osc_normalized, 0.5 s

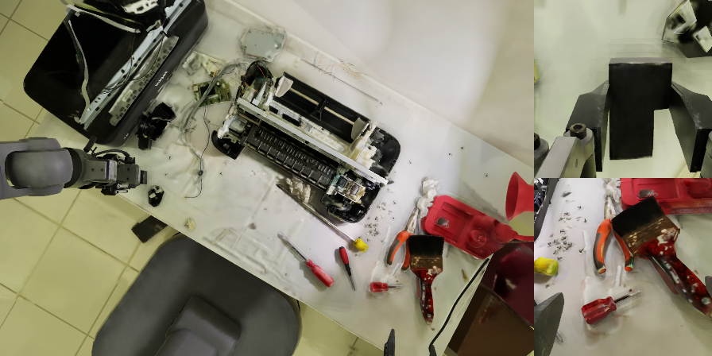R 295 -339 164, 78 20 -60, 24 -97 0, 88. L 211 382 42, 12 -17 -98, -83 -56 0, 34. Camera 360 93 928, 4 3 -100, 58 -81 1

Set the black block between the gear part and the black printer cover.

[0.000, 0.000, 0.000, 0.000, 0.000, 0.000, -1.00, -0.023, 0.050, -0.087, -0.004, 0.002, 0.019, -0.05]
